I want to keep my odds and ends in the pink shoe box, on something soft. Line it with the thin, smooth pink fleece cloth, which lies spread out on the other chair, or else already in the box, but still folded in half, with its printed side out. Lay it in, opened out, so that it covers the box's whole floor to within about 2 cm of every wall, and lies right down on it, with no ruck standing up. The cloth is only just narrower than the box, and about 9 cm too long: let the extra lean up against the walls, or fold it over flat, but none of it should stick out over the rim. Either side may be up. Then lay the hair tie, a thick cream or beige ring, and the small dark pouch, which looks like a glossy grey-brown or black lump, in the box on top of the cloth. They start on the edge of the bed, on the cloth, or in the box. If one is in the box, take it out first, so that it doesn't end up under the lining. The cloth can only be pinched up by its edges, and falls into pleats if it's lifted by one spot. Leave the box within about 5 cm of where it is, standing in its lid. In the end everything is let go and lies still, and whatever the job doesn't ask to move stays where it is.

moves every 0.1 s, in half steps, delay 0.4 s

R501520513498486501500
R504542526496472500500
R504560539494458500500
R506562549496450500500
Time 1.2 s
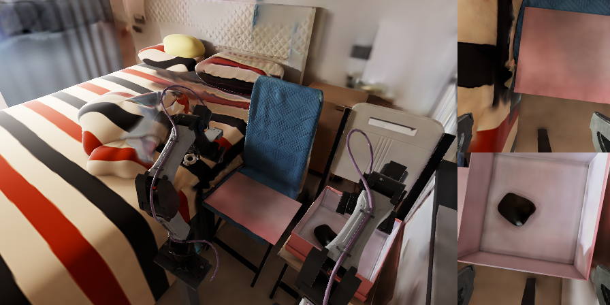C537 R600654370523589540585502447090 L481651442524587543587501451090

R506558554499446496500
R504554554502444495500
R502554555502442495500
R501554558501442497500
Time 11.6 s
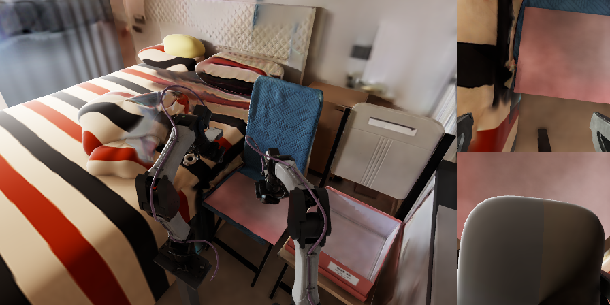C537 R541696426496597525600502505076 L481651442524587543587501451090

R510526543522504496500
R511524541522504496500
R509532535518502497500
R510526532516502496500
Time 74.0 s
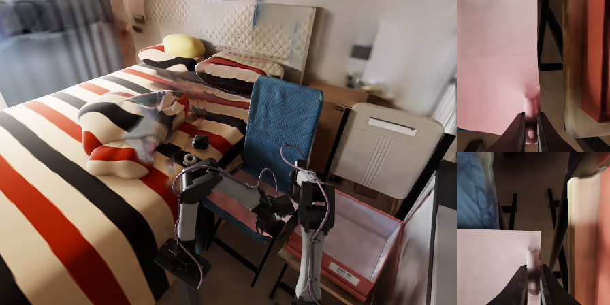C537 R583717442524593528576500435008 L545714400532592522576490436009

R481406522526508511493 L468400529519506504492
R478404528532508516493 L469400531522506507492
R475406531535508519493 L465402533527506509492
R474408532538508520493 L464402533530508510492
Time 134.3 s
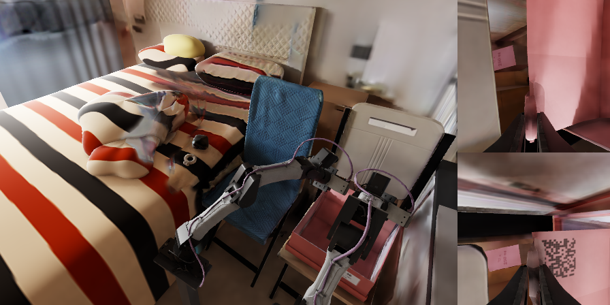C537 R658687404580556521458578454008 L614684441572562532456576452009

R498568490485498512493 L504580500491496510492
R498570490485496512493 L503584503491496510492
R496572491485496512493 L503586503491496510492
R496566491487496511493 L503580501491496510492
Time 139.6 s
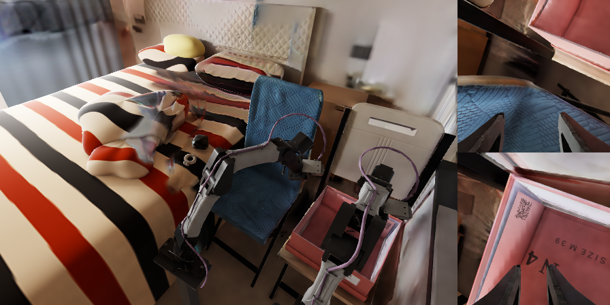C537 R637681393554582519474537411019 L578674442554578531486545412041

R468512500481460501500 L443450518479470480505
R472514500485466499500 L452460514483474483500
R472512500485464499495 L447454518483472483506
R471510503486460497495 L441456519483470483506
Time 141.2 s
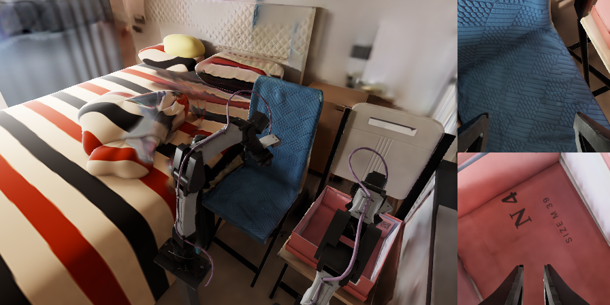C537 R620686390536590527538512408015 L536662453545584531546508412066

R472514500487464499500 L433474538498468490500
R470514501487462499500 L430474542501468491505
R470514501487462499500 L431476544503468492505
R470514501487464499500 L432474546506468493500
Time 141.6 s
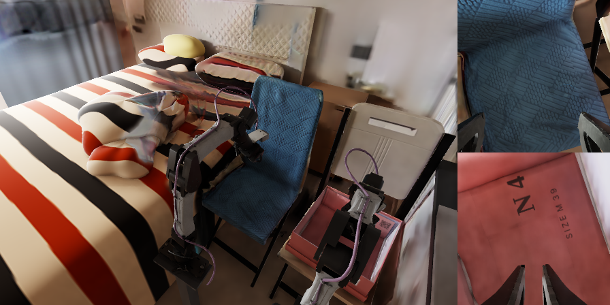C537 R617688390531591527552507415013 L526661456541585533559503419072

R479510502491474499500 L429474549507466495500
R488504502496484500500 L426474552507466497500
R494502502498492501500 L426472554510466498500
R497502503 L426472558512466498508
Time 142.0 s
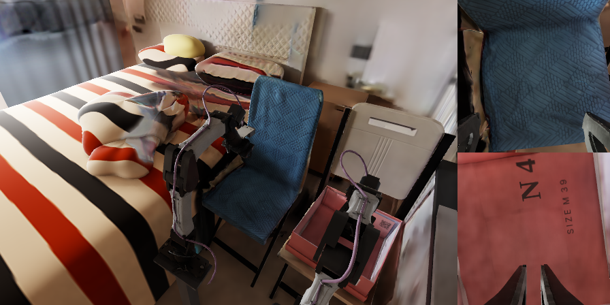C537 R613690389527593526568501426010 L512660463535586537574499433078

R497502503 L426472563512466498508
R497502503 L424474565513466499500
L424480570511468500500
L425492572509470501500
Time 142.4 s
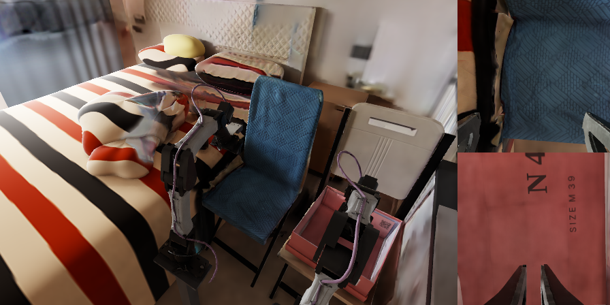C537 R611691389525593525573499432010 L501661467529587540584498445079

L424500574507470502500
L446498559507478502500
L446498561509482501500
L443500563509484501500
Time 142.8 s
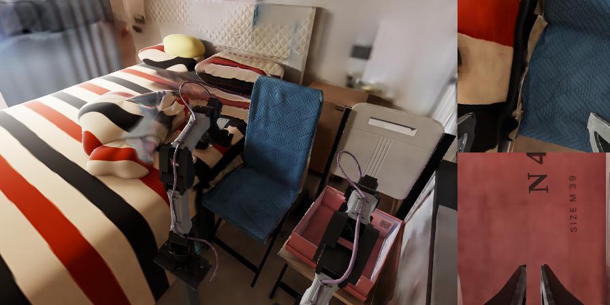C537 R611691389524594526574499433010 L487658474520586546592498462086

L432504569509482501500
L447502563509486501500
L458500559511492500500
L466496556513494501500
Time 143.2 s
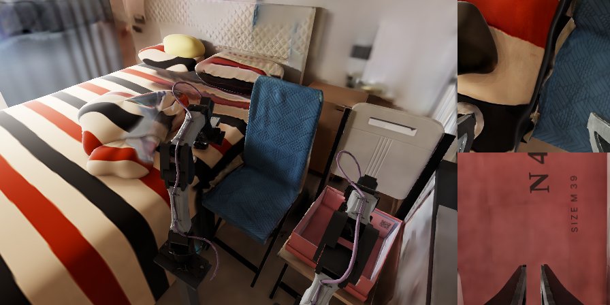C537 R611691389524594526574499433010 L479661480514587547596499472086

L464494557513494501500
L468494555513496501500
L473492553513498501500
L478490549513500501500
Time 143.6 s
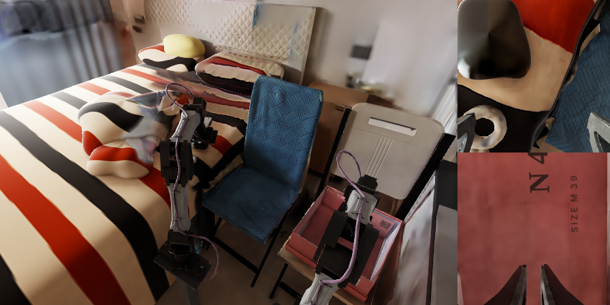C537 R611691389524594526574499433010 L469664486509589546598499482086

L482488548515500501500
L483488545515500501500
L483490545513500501500
L481492546513500501500
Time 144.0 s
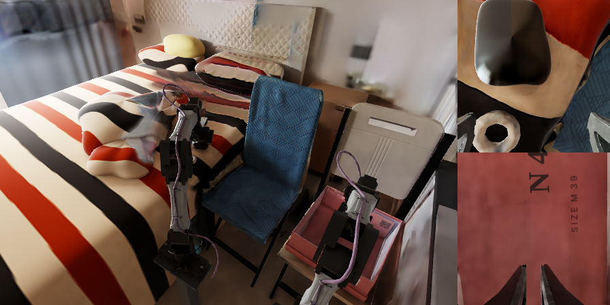C537 R611691389524594526574499433010 L465666488507589545599499486086

L485492544513502501500
L489490538513502501500
L495486536513504501500
L497486536513504501500
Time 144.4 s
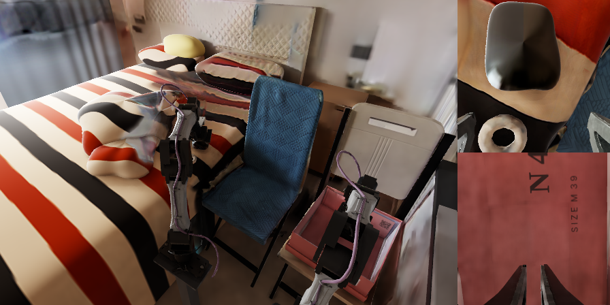C537 R611691389524594526574499433010 L462666490506589546599499488086

L497486536513504501500
L497486536513504501500
L497488531513502501500
L497490520509502501500
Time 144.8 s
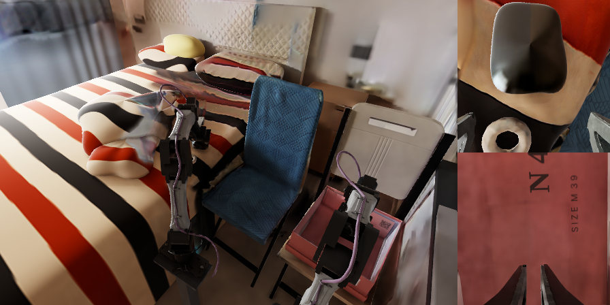C537 R611691389524594526574499433010 L461667491506589546599499488086

L498494511
L500498504
hold
hold
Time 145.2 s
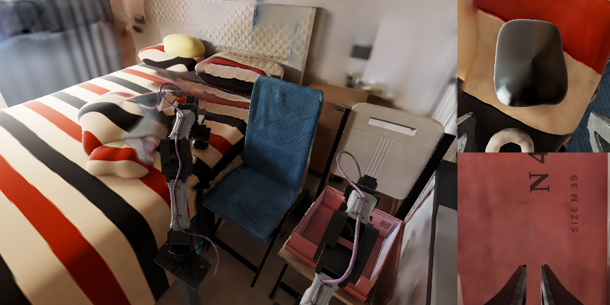C537 R611691389524594526574499433010 L461665494506587549599500487086

hold
hold
R493526492 L502516516
R485554484497498503500 L505530535499498498500
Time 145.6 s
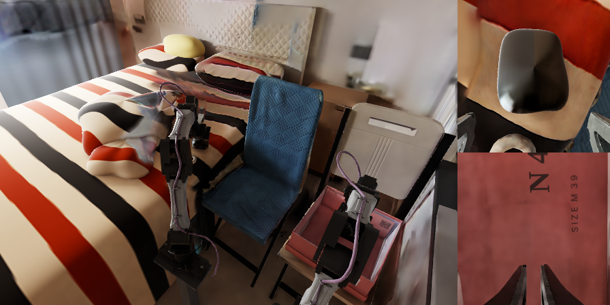C537 R611691389524594525574499433010 L460665496506586551599501487086

R476580477495498504500 L507542551
R481562484 L507534540
R486558491502500499500 L508528531
R489558494504500499500 L509524524
R485570489 L509528524
R488554492502500499500 L509534518
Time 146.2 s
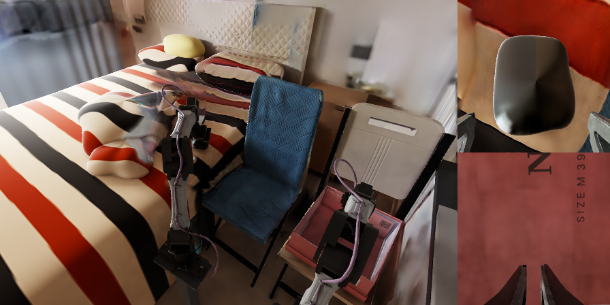C537 R608700385521595521574499433010 L461670500506587550599500487086

R496550500 L509550512
R502544506 L508554510
R501548502 L509552507
R497540499 L507544506
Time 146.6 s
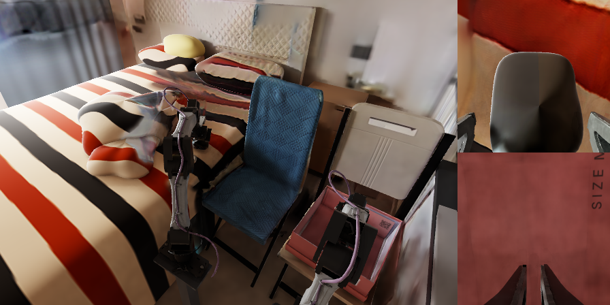C537 R604710382519596520575499434010 L461673505506585552599501487086

R501532502 L505534502
R501528502 L504524500
R500528500 L504518499
R497530497 L503516497
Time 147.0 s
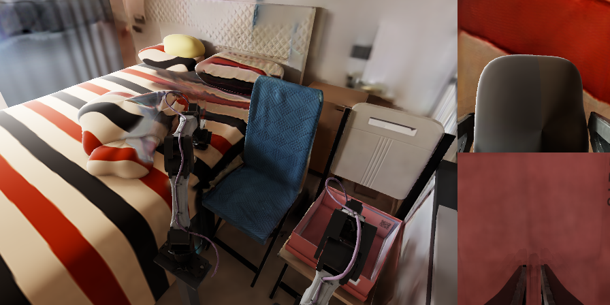C537 R604717382519596520575499434010 L461679507507585552599500486086

R497528497 L504518494
R497528497 L504516494
R496526495 L502514495
R496520495 L502510495
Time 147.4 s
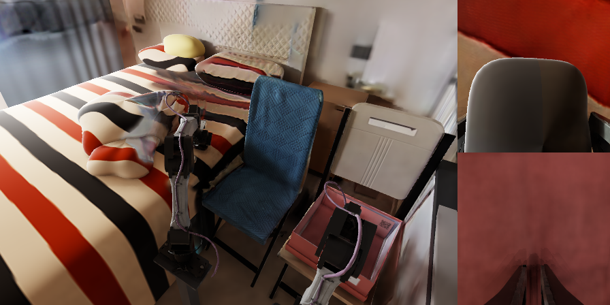C537 R604720383520596521575499434010 L461680508507585552599500486086

R496514495 L503508497
R496510495 L503506497
R495510493
R495510491
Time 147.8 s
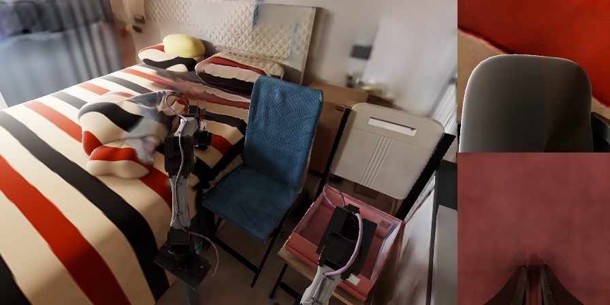C537 R604723383520596522575499434010 L461681507507585552599499487086

R495510491
R495508493
R499504496
hold
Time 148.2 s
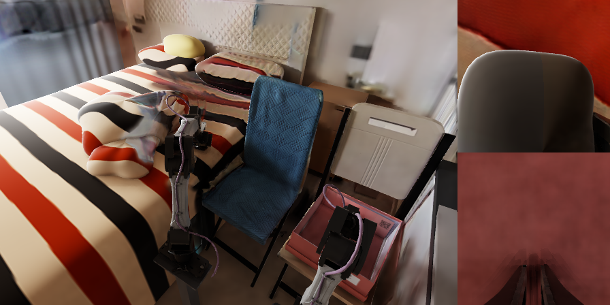C537 R605723384521595522575499434010 L461682507506586551599500488086

hold
R499470498 L500500500500500500495
R499440498 L500500500500500500495
R500412500 L500500500500500500490
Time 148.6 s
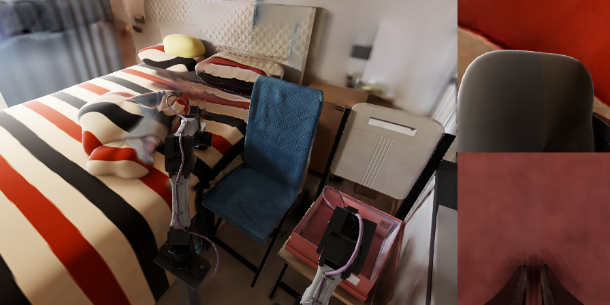C537 R604724383520595522575499434010 L461682507506586551599500488086

R503418503 L499500498500500500490
R503396503 L503456486499500498490
R495384493 L507412474499502498490
R496372489 L527402458501508497490
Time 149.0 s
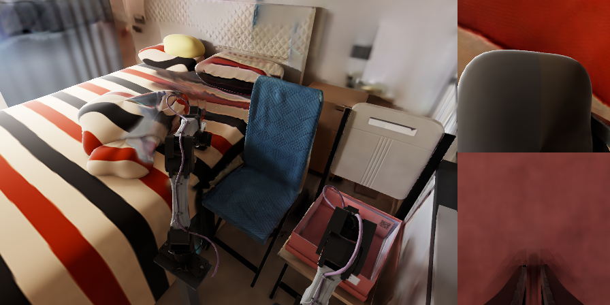C537 R604722382520596521575499434010 L461682507506586551599500488081

R495372482 L547406450506514498495
R489390472498500501500 L562432433503518497495
R487430471 L548440445506514498495
R487432462500500500500 L546442448509514496505
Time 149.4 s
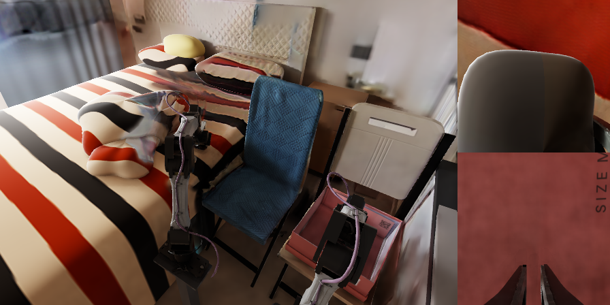C537 R605708384521595522575499434010 L462678505506586550599500488077

R489426455503500497500 L549450449511516496500
R492406452508500493500 L561458440513520495500
R497416465510498492500 L553452460516518496500
R497422458511496489500 L557446465519520495500
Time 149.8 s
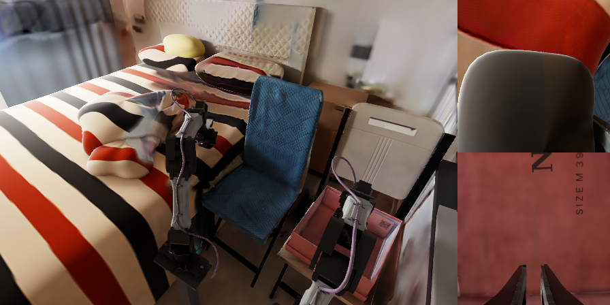C537 R605693383522595523575499434010 L470673498510588547598499481077

R493430449511496489500 L558446467521520494500
R493422436512496487500 L566454453519522495500
R491438450511494489500 L554450467519518493500
R489442449509494490500 L554448468521518492500
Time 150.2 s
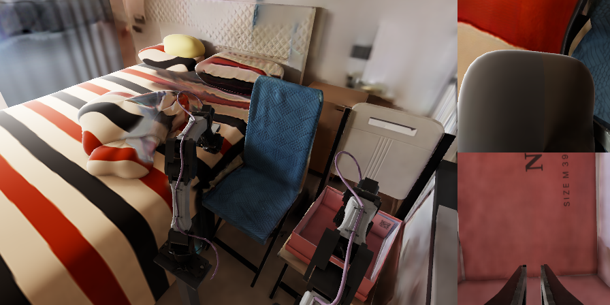C537 R604684378524593526574500432010 L478675489514589544596498473077

R488444447509494490500 L556450468521518492500
R486434437512494487500 L564456456519522493500
R488442451510494488500 L554452467519518493500
R486438452512492487500 L554452468519518493500
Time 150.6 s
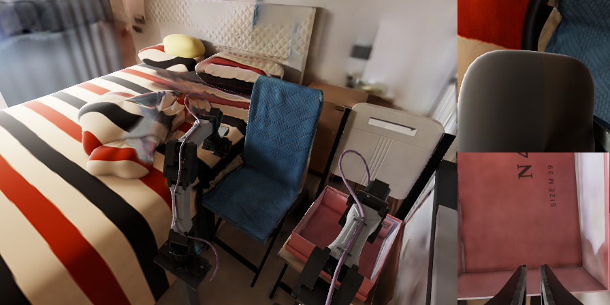C537 R604673370530590533573501432010 L489674482519588544593498463077

R488436451512492487500 L555452466518518491500
R488424442516494485500 L564456456516520492500
R486432458513490484500 L551456465516516492500
R484454480507488491500 L552456467518514491500
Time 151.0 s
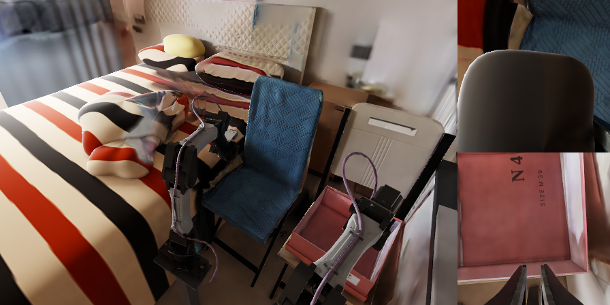C537 R603666362535586537572501431010 L498674475524587543589498454077

R486476497502488495500 L553456465517514489500
R489484500501490497500 L563458458517518489500
R494484500502492495500 L552454469515514490500
R494482500502494495500 L551456470515512490500
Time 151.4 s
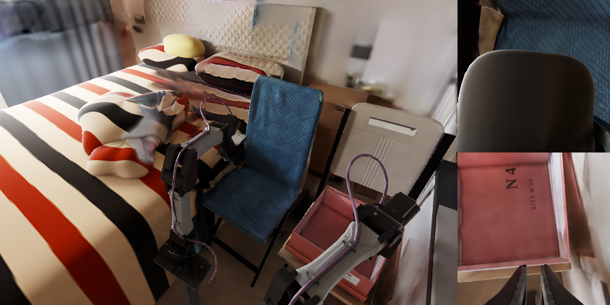C537 R603659354540582542571501429010 L507674468529586541584498445077

R496482500502494495500 L554458468515512490500
R496482500502496495500 L563460458515516488500
R497488499 L552458467515512488500
R497494499 L551456470515510488500
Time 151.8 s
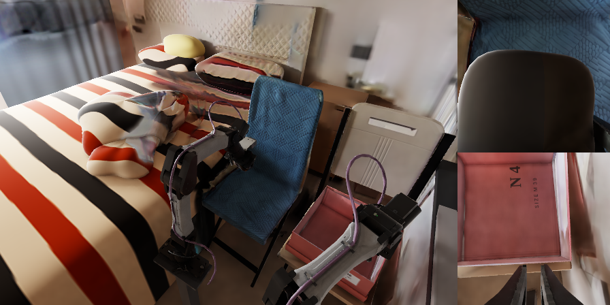C537 R602658354538582543573502432010 L517675461534586539577498437077

L554456468516510485500
L565458462516514485500
L552458469514512486500
L552458474514510486500
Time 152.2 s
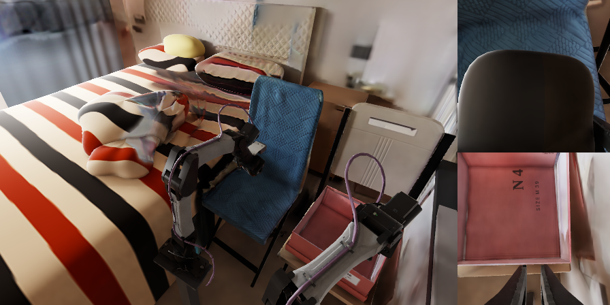C537 R601656354539580545575501434010 L527675453538585536571498430077

L558462473512510487500
L568466465512512487500
L558468473510510488500
L560472479510510488500
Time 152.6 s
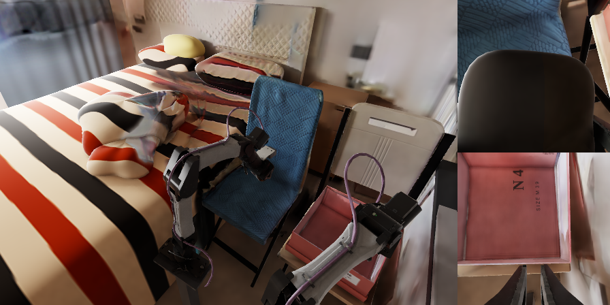C537 R601656354539580545575501434010 L536675446543584534565498424077

L566472481510510488500
L580472474511512485500
L569464480511510485500
L570460482512508482500
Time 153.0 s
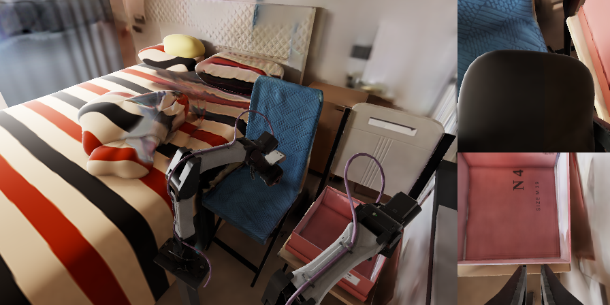C537 R601656354539580545575501434010 L544675439546583532558498419077

L573458483512508480500
L585460476512510480500
L572460481511508483500
L573462483509508484500
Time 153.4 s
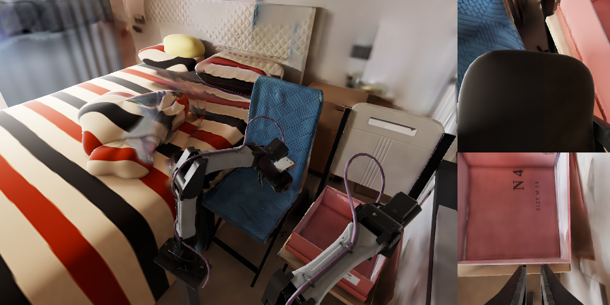C537 R601656354539580545575501434010 L553678431549583528551498414077

L575460482510508481500
L587462475510510481500
L571462479508508482500
L573462478508508482500
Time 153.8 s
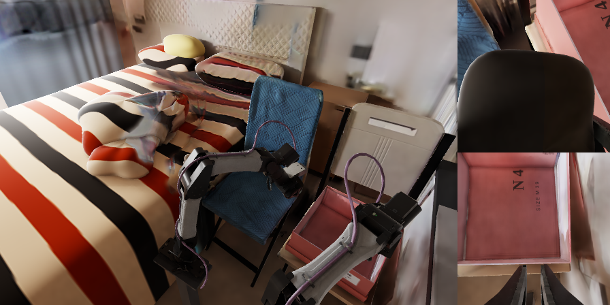C537 R601656354539580545575501434010 L563679425552581525545498411077

L576462479508508482500
L590462472509510479500
L573462478508508482500
L572464476506508483500
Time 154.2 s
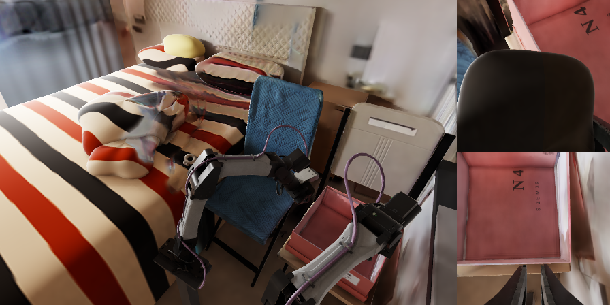C537 R601656354539580545575501434010 L572681419555580522539499408077

L576462479505508481500
L590462472507510480500
L572466475506510483500
L573468472506510483500
